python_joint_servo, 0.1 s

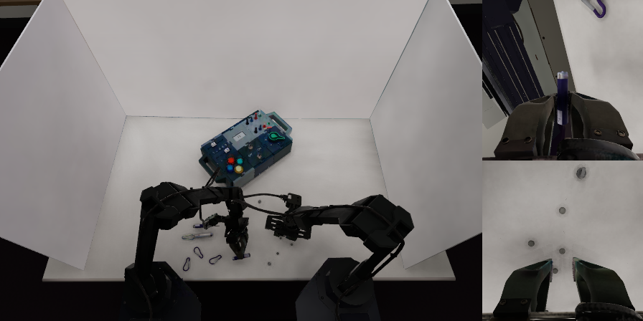R joints 38 4 58 8 22 46, 180 -130 42, 2 11 -99, 27 96 12, 21. L joints -43 27 26 -36 75 -100, 107 20 81, -74 -8 -67, 66 -27 -70, 12. Camera -127 5 1078, 51 0 -86, -3 -100 -2
right.servo_j([0.659, 0.078, 1.015, 0.144, 0.377, 0.802])
right.gripper.move(0.021)
left.servo_j([-0.746, 0.473, 0.461, -0.620, 1.306, -1.754])
left.gripper.move(0.012)

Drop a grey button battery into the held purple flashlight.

right.servo_j([0.673, 0.134, 1.018, 0.160, 0.308, 0.802])
left.servo_j([-0.643, 0.467, 0.519, -0.741, 1.323, -1.553])
left.gripper.move(0.000)
